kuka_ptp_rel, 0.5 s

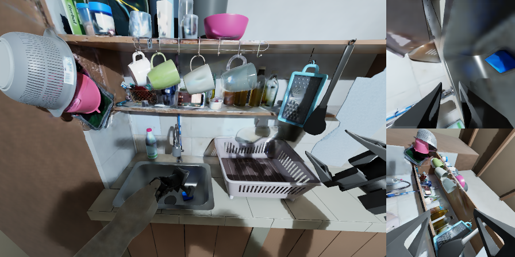R joints 18 -46 -25 133 11 30 3, 425 -267 562, 51 69 51, -27 -44 86, 89. L joints 22 33 -32 -98 -58 -7 32, 694 93 189, 76 -52 -40, -24 34 -91, 35. Torso joints -380. Base. Camera 145 59 742, 90 0 -44, 1 -100 1

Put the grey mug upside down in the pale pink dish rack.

L: PTP_REL {A1 -4.41, A2 0.32, A3 1.55, A4 -7.72, A5 -6.19, A6 3.14, A7 -15.56}
L: GRIP(35.8)
